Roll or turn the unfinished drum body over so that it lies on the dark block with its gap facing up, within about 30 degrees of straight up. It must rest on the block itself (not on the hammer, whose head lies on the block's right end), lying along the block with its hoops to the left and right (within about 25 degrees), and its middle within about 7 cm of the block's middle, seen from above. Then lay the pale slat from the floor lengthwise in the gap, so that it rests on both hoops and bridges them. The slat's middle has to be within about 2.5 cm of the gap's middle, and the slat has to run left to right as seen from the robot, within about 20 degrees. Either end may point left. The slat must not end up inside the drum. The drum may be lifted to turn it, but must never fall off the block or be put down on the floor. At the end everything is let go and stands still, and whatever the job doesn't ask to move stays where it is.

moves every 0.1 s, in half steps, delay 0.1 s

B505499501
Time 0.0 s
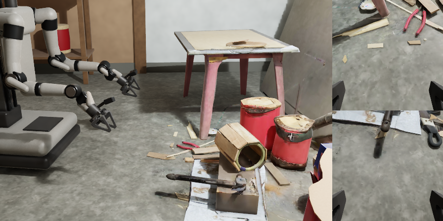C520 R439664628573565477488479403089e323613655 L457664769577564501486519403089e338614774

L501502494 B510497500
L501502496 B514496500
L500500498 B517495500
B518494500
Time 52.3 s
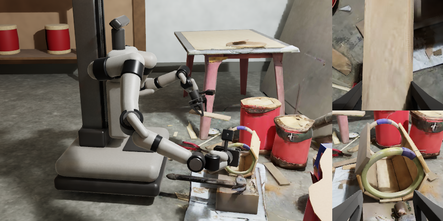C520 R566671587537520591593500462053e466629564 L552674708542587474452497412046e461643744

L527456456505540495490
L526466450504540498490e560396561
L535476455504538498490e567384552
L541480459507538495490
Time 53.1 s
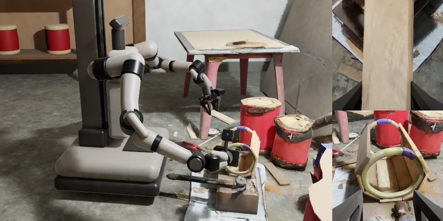C520 R566671587537520591593500462053e466629564 L563667687523587457415496447046e484614753

L544492448501530496490
L535492459501524496490
L541482455499524492490
L544490448501530494490
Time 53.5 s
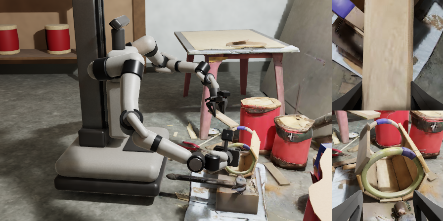C520 R566671587537520591593500462053e466629564 L568668679515587453408495461046e492612748

L533496458501524496490
L532490452499524494490
L540494447500530496490
L535494457501524496490
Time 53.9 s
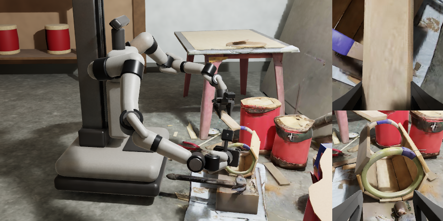C520 R566671587537520591593500462053e466629564 L575668669505587451402495481046e500611740

L532490450500526496490
L537494445500532496490
L533496456501522496490
L526494450500522496490
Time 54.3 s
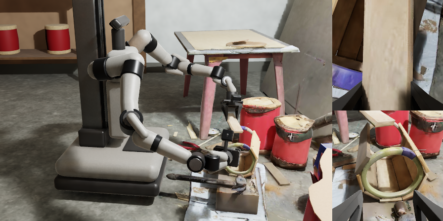C520 R566671587537520591593500462053e466629564 L580668661496586450400494497046e506610732

L528498452500526496490
L533498456501524496490
L518494469501514496490
L517492474500512496490
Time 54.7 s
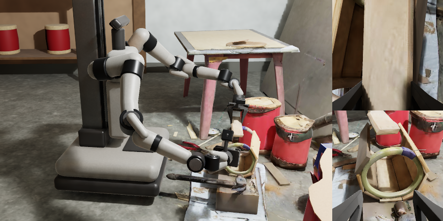C520 R566671587537520591593500462053e466629564 L584669652488586451401493513046e512610721

L520496481500512496490
L522496479501512496490
L515494478501512496490
L516492482499508494490
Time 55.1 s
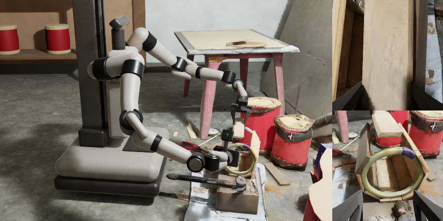C520 R566671587537520591593500462053e466629564 L586669649484586452402493520046e515610715

L516494486499506496490
L515496490501508496490e511484474
L514494486501508496490e511482472
L515490488499506494490
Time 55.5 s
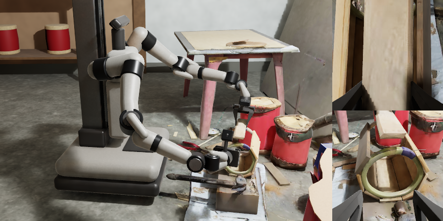C520 R566671587537520591593500462053e466629564 L589669647482586452403493525046e516608710

L507494489
L506498499
L506500503
L507500505
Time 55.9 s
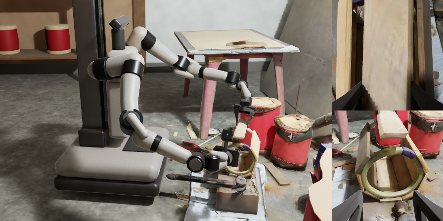C520 R566671587537520591593500462053e466629564 L589668644481586452404494527046e517607708

L507500505
L506500501
hold
hold
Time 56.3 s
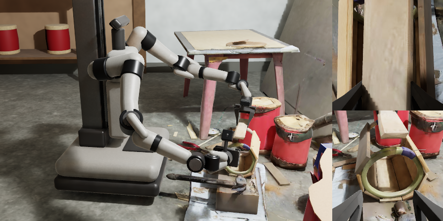C520 R566671587537520591593500462053e466629564 L589668645482586452404495527046e517607708

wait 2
L500514500
L500524500
L500526500
L496520499
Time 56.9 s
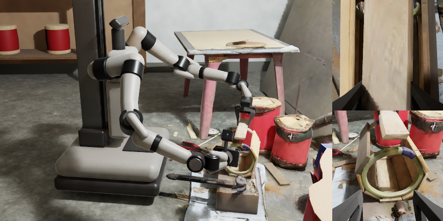C520 R566671587537520591593500462053e466629564 L590669645483587453404496527046e517607708

L498516496
L500516498e503496490
L500518498e503496490
L496520499
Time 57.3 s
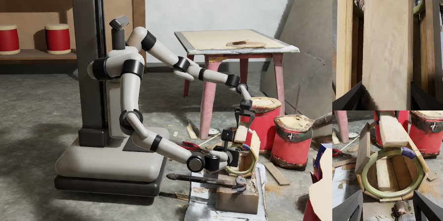C520 R566671587537520591593500462053e466629564 L590673646483586453404496527046e517608707

L499512492
L497512492
L498508498500500502521
L500504500500500502521
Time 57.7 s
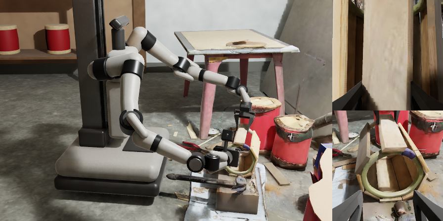C520 R566671587537520591593500462053e466629564 L590675645483586453404495527050e517608705

L500502498500500500516
L498504498
L496504501
hold
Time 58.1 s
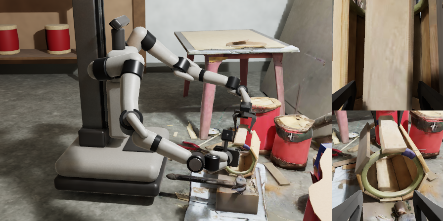C520 R566671587537520591593500462053e466629564 L590675645483586452404496527065e517608705

hold
hold
hold
hold
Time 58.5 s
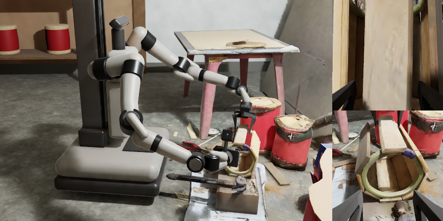C520 R566671587537520591593500462053e466629564 L590675645483586452404496527065e517608706

hold
L503458506
L503414510
L515394538
L526396563
L527412583
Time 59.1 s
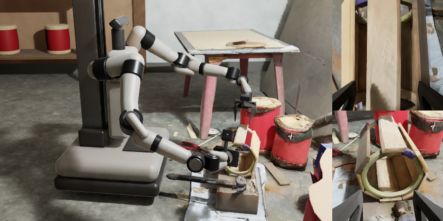C520 R566671587537520591593500462053e466629564 L590660648482586452404496529065e517602711

L525414584
L524412578e498440518
L523412574e499436508
L518438546
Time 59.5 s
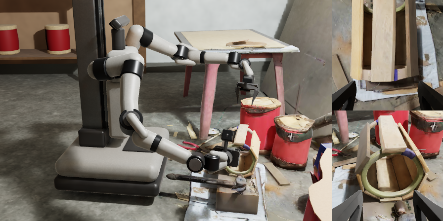C520 R566671587537520591592500462053e466629564 L595641665482586452404495528065e516592717

L506480517
L498504500
L496510499
L498508496
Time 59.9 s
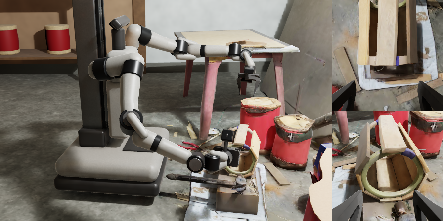C520 R566671587537520591593500462053e466629564 L597636668484586452404497526065e516588718

L498506496
L498504498
L500504502
hold
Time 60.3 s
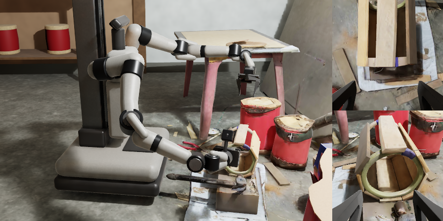C520 R566671587537520591593500462053e466629564 L596637668483586452404496527065e516588718

hold
hold
hold
hold
